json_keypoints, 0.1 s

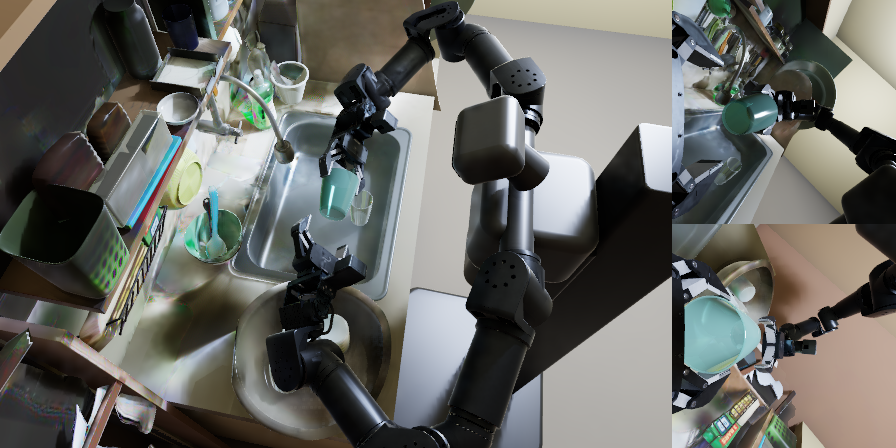R 364 -23 419, 1 100 -9, 69 6 72, 85. L 368 94 427, 2 -99 -13, -70 8 -71, 107. Camera 237 624 1336, 11 -51 -85, -98 -21 0
{"right": {"points": [363.3, -142.2, 429.5, 327.5, -25.8, 381.2, 400.6, -19.6, 456.9]}, "left": {"points": [366.1, 212.5, 443.2, 323.4, 98.8, 382.7, 412.5, 88.2, 472.0]}}

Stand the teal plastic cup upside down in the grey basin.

{"right": {"points": [361.6, -115.0, 440.1, 330.8, 4.7, 407.2, 392.3, 5.3, 471.0]}, "left": {"points": [360.4, 187.1, 443.0, 316.8, 67.3, 397.0, 405.6, 66.9, 486.5]}}
